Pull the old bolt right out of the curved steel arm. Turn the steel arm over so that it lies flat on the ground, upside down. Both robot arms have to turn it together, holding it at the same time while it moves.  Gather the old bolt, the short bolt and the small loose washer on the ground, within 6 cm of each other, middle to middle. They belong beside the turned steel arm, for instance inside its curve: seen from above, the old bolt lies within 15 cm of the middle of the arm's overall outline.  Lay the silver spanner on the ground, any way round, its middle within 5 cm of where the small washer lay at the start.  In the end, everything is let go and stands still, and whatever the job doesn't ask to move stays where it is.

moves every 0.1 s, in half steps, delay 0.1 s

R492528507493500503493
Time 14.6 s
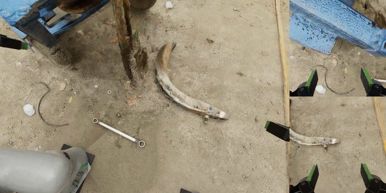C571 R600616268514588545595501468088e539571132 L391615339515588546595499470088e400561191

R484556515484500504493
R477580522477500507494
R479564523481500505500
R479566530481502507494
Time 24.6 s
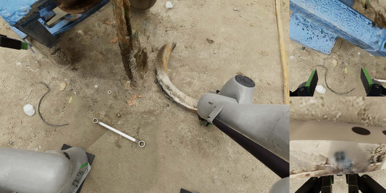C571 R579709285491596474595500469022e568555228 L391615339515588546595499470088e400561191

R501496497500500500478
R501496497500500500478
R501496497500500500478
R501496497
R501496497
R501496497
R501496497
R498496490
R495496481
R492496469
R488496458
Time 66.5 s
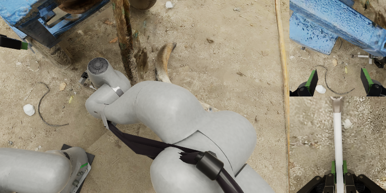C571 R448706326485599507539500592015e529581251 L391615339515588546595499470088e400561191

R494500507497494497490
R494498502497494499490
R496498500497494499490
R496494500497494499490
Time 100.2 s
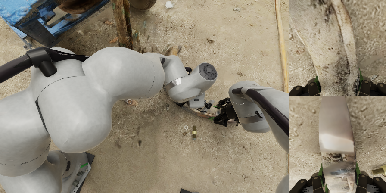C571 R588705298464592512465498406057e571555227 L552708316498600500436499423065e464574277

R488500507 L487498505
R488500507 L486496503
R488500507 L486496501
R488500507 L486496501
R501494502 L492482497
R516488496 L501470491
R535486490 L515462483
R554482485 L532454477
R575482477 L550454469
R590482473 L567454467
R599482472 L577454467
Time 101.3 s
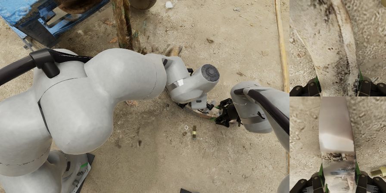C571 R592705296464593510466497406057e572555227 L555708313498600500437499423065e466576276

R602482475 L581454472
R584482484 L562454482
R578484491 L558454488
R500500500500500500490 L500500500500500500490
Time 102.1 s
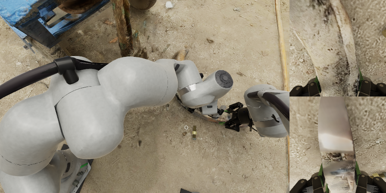C571 R600705292463593510466497406058e574555226 L563708309497600500437499423065e470579275

R497498499500500500530 L498500501500500500523
R497498499500500500530 L498500501500500500523
R497498499500500500524 L498500501500500500516
R501498497500500500512
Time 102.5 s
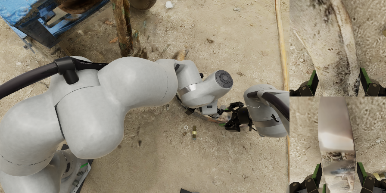C571 R599705293463593510466497406087e574555226 L563708309497600500437499423088e470579275

hold
R503498497
R503498497
R503498497
R503498497
R503498497
R503498497
R499468498 L494470502
R497440499 L490440506
R486420503500502500500 L482418514500504500500
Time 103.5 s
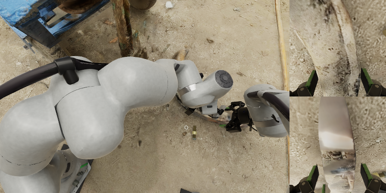C571 R600703293463593510466496406087e574554224 L564707310498600501437499423088e469578275

R477412507503504501500 L471404520498508501500
R455428511503506501500 L456414530497520503500
R441450513503508501500 L443432535497530503500
R423476517503512503500 L436456545494540502500
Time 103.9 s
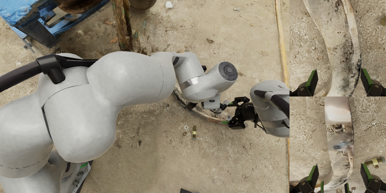C571 R596690296463592513463498407087e571550217 L562696316499600504432502427088e466574275

R413494524503514503500 L429474549495546504500
R434504524505512502500 L441484530495536504500
R437508527504514500500 L446486528497536503500
R445506528507516502500 L453486523499536503500
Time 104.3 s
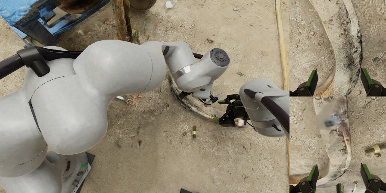C571 R585690298461591514459497409087e568549214 L555694325499600503419501441088e462572277

R445504528507516502500 L455484522498536501500
R459504522506512500500 L463482515498526501500
R464502518504510500500 L466482511498524501500
R468500517504510500500 L470484510500522500500
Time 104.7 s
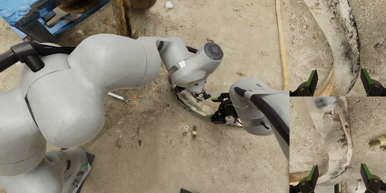C571 R578690301461590518454498411087e566549215 L552694330498600503412500452088e460572279

R471500518504510500500 L471484507500522500500
R472502517504510500500 L472484507500520500500
R474502515504508500500 L472484505499518498500
R477502513504508500500 L474484504499516498500
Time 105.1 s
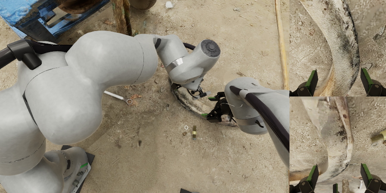C571 R574690303461590519452498412087e565549215 L550694333498600503409500459088e459572280

R477502513504508500500 L473484502500516500500
R477502513504508499500 L473484502500516500500
R481502512504508499500 L478484498500512500500
R487502510504506499500 L481484495499510498500
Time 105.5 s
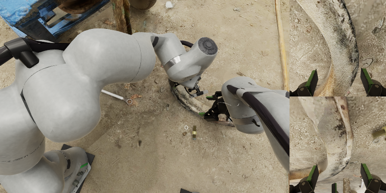C571 R571690304461590521450498413087e565549215 L548694335499600504407500464088e458572281

R491502506504506499500 L482484492497508499500
R495502504504504499500 L483484490498506501500
R495502504 L483484490
R496502506 L484486487
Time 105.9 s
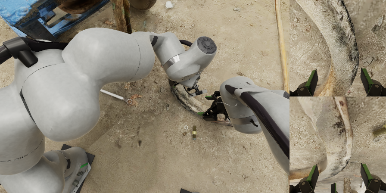C571 R571690304461590521450498414087e564549215 L548694335499600504406500465088e457572281

R496502506 L482486488
R496502506 L483486490
R496502506 L483486490
R496502506 L483486490
R495502504 L483486490
R496502501 L483486490
L483486490
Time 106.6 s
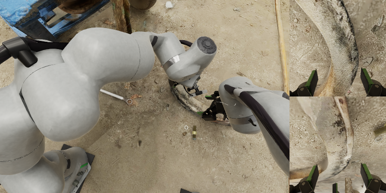C571 R570690305462590523448499415087e564549215 L548694335499600504406500466088e457571281

L486488493
L490492495
L494496496
L497498497
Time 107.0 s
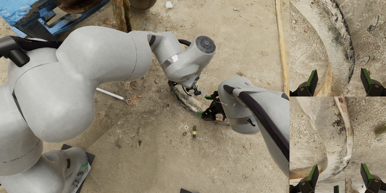C571 R570691305462590523448500414087e564549215 L546692334499600503406500467088e456570281

hold
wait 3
R496512501 L491512499
R493526503 L487524501
R493538503 L489536500
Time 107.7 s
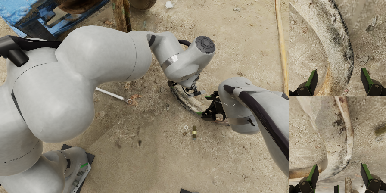C571 R570691305461589524448500415087e564549216 L545693334498600503406499467088e455570281

R494550502 L494542502
R497562503 L504550505
R500564504 L511556506
R501556508 L514554509
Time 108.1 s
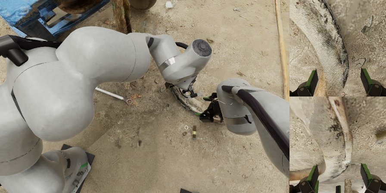C571 R569696304461589524448501415087e564550219 L542697333497600502405498468088e455570281

R503550512 L517552510502498495500
R503542518 L518548512502498495500
R501538519 L518544512502498495500
R501536519 L518542512503496497500
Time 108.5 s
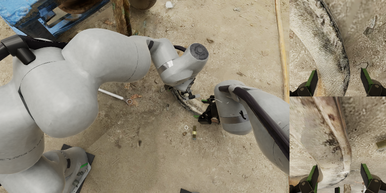C571 R569701303462589524448500414087e564552223 L543701333498600502405498469088e456572283

R503536518 L515544511
R503536518 L515550511
R503536518 L515554511
R503532518 L515554511
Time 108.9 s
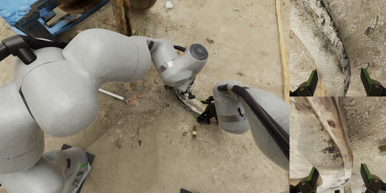C571 R569704303462589524448500414087e565553226 L543701333497600502405498469088e456572283

R502526516 L515554511
R504520516 L515554511
R504518516 L515554511
R504516516 L515554511
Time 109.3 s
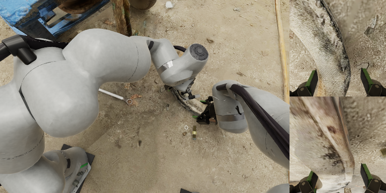C571 R569705303462589523448500414087e565554227 L543701333497600502405498469088e456572283

R504516516 L515554511
R504516516 L515554511
R504516516 L515554511
R503516514 L515554511
R504512509 L515554511
R502508506 L515554511
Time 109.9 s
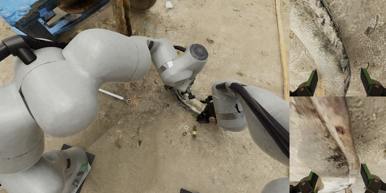C571 R569707305462590523448500414087e565555229 L543701333497600502405498469088e456572283

L515554511
L515554511
L515554511
L515554511
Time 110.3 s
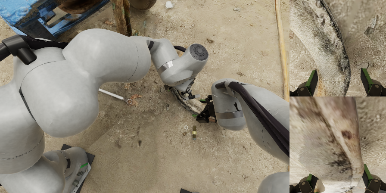C571 R569707305462590523448500414087e565555230 L543701333497600502405498469088e456572283

L515522511
L514490509
L517490510
L520490512
L519496510
L519504510
L516516509
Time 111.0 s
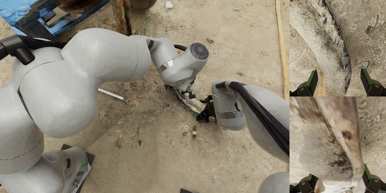C571 R569707305462590523448500414087e566555230 L543700333498600503405499469088e456572282

L516524509
L516532509
L516538507
L516540509
L516542509
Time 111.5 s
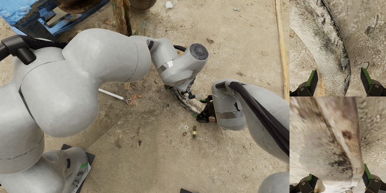C571 R569707305462590523448500414087e566555230 L543701333497600502405498469088e456572283

L500500500500500500500
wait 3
L505498502500498500500
L509494505501496497500
L511494506
L516496509
L521500509
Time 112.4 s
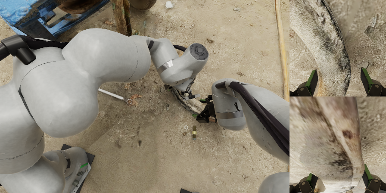C571 R569707306462590523448500414087e565555230 L543701333498600503405499469088e456572283

L520502507
L518502508
L518502508
L518502508
L518502508
L517504506
L517504506
L517504504
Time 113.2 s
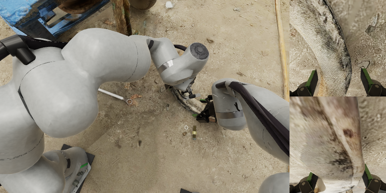C571 R569707306462589523448500414087e565555230 L543700334498600503405499469088e456572282

L515506505
L514506503
L514506503
L514506503
L514506503
L514506503
L513508501
L511510500
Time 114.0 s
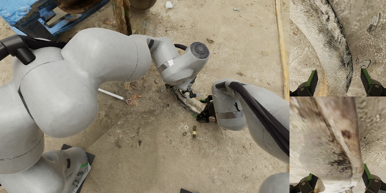C571 R569707305462590523448500414087e565555230 L544699334499600504405500468088e456572283

L509510501
L506510500
L504508500
L504508500
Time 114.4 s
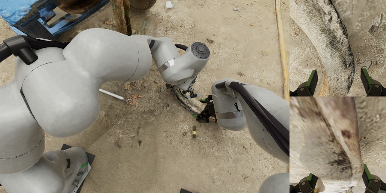C571 R569707305462590523448500414087e565555230 L545700334499600503405500468088e457573283

L504506500
L504506500
L504506500
L504508500
L504508500
L504514500
L506518500
L504522500
L505526502
L504528505
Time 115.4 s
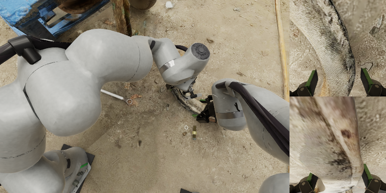C571 R569707305462590523448500414087e565555230 L545702334498600502405499467088e457574283

L504528505
L505524507
L506524509
L504524509
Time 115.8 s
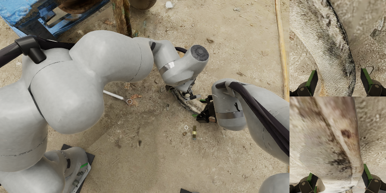C571 R569707305462590523448500414087e565555230 L544705333497600501406498467088e458575284

L504526511
L504522511505500496500
L506516510505500496500
L506510510506500498500
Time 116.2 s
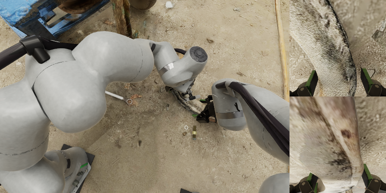C571 R569707305462590523448500414087e565555230 L544707333498600501406498467088e459576285

L504506511
L504506511506500498500
L504506511
L503506512
L504506511
L504506511
L504506511
L504506509
L504506509
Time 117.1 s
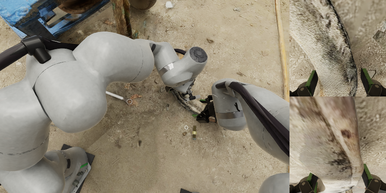C571 R569707305462590523448500414087e565555230 L545707333498600501406498466088e459577285

L503506507
L503506507
L501506508
L500506506
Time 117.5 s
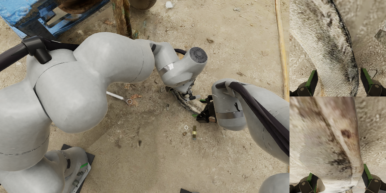C571 R569707305462590523448500414087e565555230 L545708334498600502406499467088e459577285

L500504504
L501504504
L501504504
L501504504
L501504504
L501504504
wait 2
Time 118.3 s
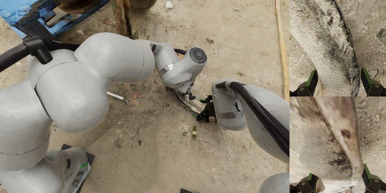C571 R569707305462589523448500414087e565555230 L545708334499600503406500467088e459577285

hold
hold
hold
hold
R500500500500500500460 L497498499500500500460
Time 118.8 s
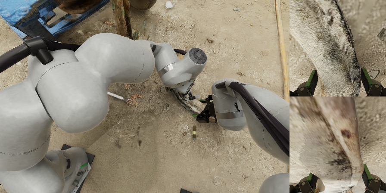C571 R569707305462589523448500414087e565555230 L545708334499600503406500467088e460577285

R500498500500500500460 L497496499500500500460
R499480498500500500460 L498476501500500500460
R497460499500500500460 L497456499500500500460
R497440499500500500460 L497434499500500500460
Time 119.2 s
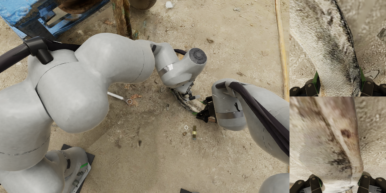C571 R569707305462589523448500414064e565555229 L545708334499600503406500467071e460577285

R497420499500500500460 L497412499500500500460
R497396497499500503460 L497388497499498503490
R496372500502498506490 L494364496497496503490
R495368498501494513490 L490356491495492509490
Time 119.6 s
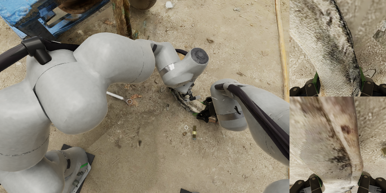C571 R569703303461590518449495414064e565553226 L544705332495600502406496467071e459575284

R496370495500492517490 L489354487492488512490
R496374491495488526490 L485356478486484519490
R499378486492484529490 L486360469483480522490
R504382483488482530490 L488362464482478524490
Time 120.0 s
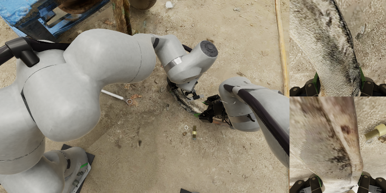C571 R566693299450586510454483413064e566550219 L540694327484598494408483464071e458572281

R507382484486480531490 L490364463480476525490
R509384484486480529490 L492366462480474525490
R510386483484480530490 L495370461477474524490
R514390481479480530490 L500378461475474525490
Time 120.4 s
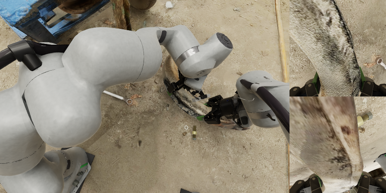C571 R565682293434575495469466411064e569550219 L536681317468593480418462457071e460573279

R516396481477480528490 L503384458473474524490
R520402479475480529490 L506390457471474524490
R521406477474478527490 L508394454471472524490
R522408474472478528490 L511396451469472525490
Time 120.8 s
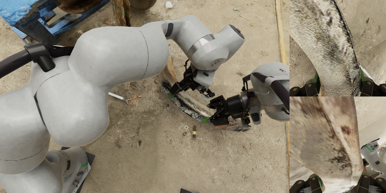C571 R565675288426565482481453414064e572552222 L534673311458585467427447456071e464577280

R523406472470478527490 L511396446469472525490
R524406469468478528490 L512398444466472524490
R524406467467478526490 L513398441466472524490
R525408466465478527490 L514400438465472525490
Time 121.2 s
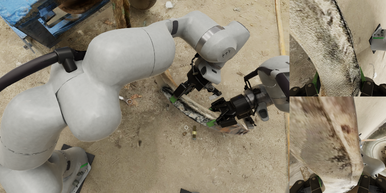C571 R566670282421551466496440420064e575556228 L534666302452573451440432458071e468585283

R527408464463478527490 L516400438464472523490
R528410461463476525490 L517402435464472523490
R528410461460476524490 L518404432462472524490
R529412459458476525490 L520406430461474522490
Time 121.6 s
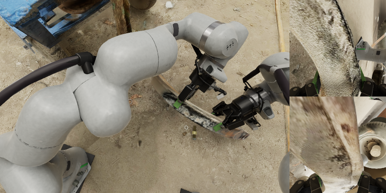C571 R569665276420535451511429430064e579562235 L536660293451558435453419464071e472593285

R529412459458476525490 L520406430459474522490
R531414458456476524490 L521408427459474521490
R531414458456476524490 L523408427459474521490
R532416457454476525490 L523408427457476521490
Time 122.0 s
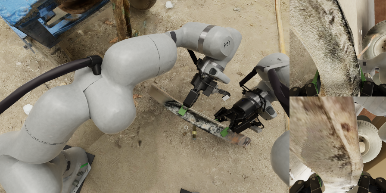C571 R573663269423519439524420445064e582568242 L539657284454541421464410474071e473599287

R532416455451476524490 L524408426455476522490
R534418454451474524490 L526410423452476521490
R533422453449474524490 L527412421452476521490
R535438454449474522490 L529428422452476519490
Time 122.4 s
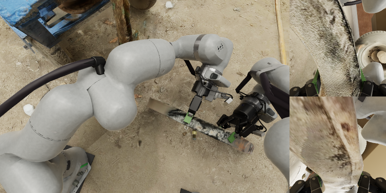C571 R577661261428501430535414463064e585575247 L542656274460522411474404488071e473603289

R540454454448474521490 L533444420452474519490
R540468459450476520490 L533458427453476517490
R539474463452478519490 L534462433455478516490
R531460479461482515490 L527448453464482512490
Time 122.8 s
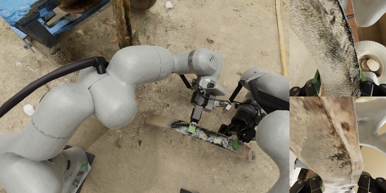C571 R581666253436485425542411481064e588584252 L546661264468505405480402502071e473606291

R524454490467486513490 L522444470470486510490
R525460497473486508490 L519452477474488506490
R523460497477488507490 L517454478478490504490
R522468496479488506490 L517462478479492502490
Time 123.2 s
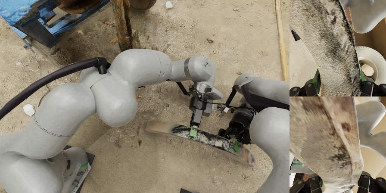C571 R582667252438478425546412488064e589589255 L547661262472498404484402507071e473608292

R521476494481490505490 L516472476481494501490
R521482494481490505490 L515478477483494500490
R520488492481490505490 L514484475483494500490
R520492492481490505490 L514490475483496500490
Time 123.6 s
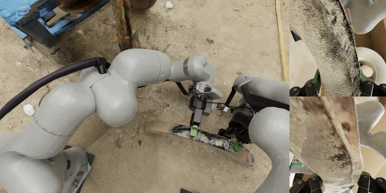C571 R582667253438476425546412489064e590590256 L547661263472497404484402508071e473608292

R520498492483490505490 L514496475483496500490
R520504492483490505490 L514502475483496500490
R520510492483490505490 L514506475483496500490
R520510490484490504490 L513506473483496500490
